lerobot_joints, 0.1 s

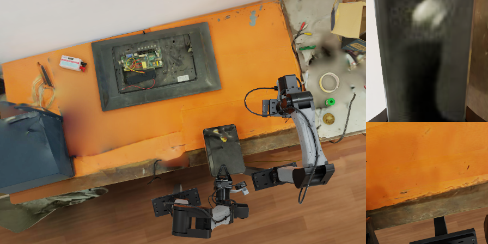R joints -6 90 85 -84 0 11, 270 -257 178, 1 0 -100, -28 -96 -1, 98. L joints -108 91 30 -32 -77 -3, 98 1 85, 93 -29 -22, -20 8 -98, 37. Camera 185 155 1408, 11 -3 -99, -25 -97 0
{"right_j1.pos": -5.7, "right_j2.pos": 90.2, "right_j3.pos": 84.8, "right_j4.pos": -84.3, "right_j5.pos": -0.2, "right_j6.pos": 10.6, "right_grip.pos": 100, "left_j1.pos": -108.0, "left_j2.pos": 91.2, "left_j3.pos": 29.6, "left_j4.pos": -31.8, "left_j5.pos": -77.3, "left_j6.pos": -2.6, "left_grip.pos": 38}

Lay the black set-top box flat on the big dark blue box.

{"right_j1.pos": -5.7, "right_j2.pos": 90.2, "right_j3.pos": 84.8, "right_j4.pos": -84.3, "right_j5.pos": -0.2, "right_j6.pos": 10.6, "right_grip.pos": 100, "left_j1.pos": -107.7, "left_j2.pos": 90.6, "left_j3.pos": 29.5, "left_j4.pos": -31.3, "left_j5.pos": -76.9, "left_j6.pos": -1.5, "left_grip.pos": 0}
